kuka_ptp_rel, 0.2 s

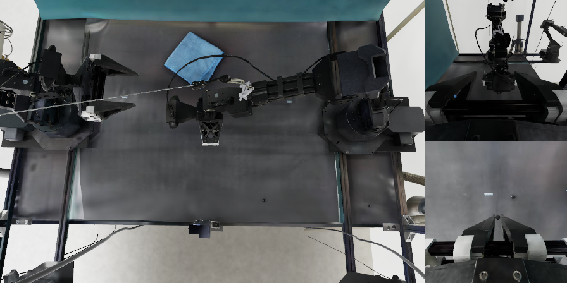R joints 3 27 -3 0 66 2, -24 -8 58, 0 1 -100, 100 1 0, 7. L joints -2 -55 68 -1 -12 0, -4 175 295, -2 -100 -1, -100 2 1, 69. Camera -268 -18 925, 22 1 -98, 1 -100 0

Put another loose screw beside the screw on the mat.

R: PTP_REL {A1 -0.26, A2 1.51, A3 -1.11, A4 0.00, A5 -0.41, A6 -0.21}
R: GRIP(4.5)
